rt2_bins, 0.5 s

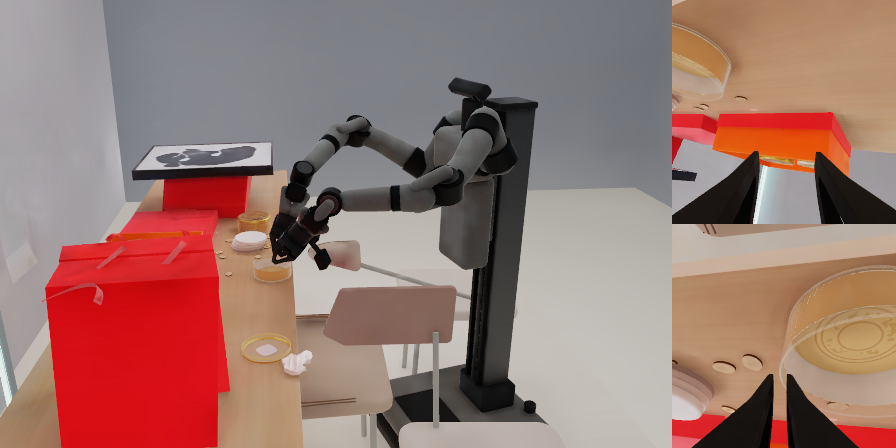R 550 -128 59, 25 -26 -93, 42 90 -13, 8. L 599 94 132, 44 -51 -74, 62 77 -16, 35. Camera 992 1643 804, -32 -88 -34, -94 34 0

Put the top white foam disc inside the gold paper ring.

0 130 108 146 100 129 180 211 128 128 128 128 128 128 152
